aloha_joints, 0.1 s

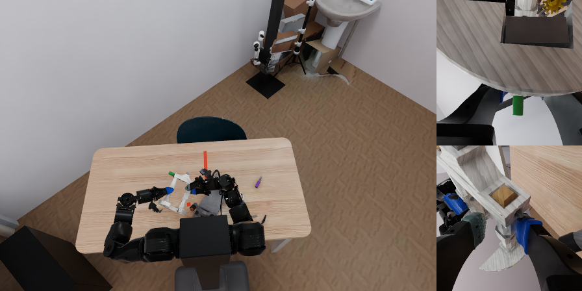R joints 25 7 -18 75 83 -10 -70, 277 71 201, -6 95 -30, -7 -31 -95, 32. L joints -12 -53 17 78 55 28 -70, 273 155 225, 28 -93 -25, 27 33 -91, 24. Camera -162 -38 1334, 50 -3 -86, -8 -100 -1
[-0.212, -0.931, 0.289, 1.366, 0.967, 0.494, -1.225, 0.25, 0.436, 0.128, -0.321, 1.309, 1.443, -0.181, -1.224, 0.34]

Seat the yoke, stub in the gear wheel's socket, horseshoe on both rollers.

[-0.205, -0.930, 0.280, 1.354, 0.974, 0.490, -1.202, 0.00, 0.436, 0.127, -0.320, 1.309, 1.443, -0.181, -1.224, 0.35]
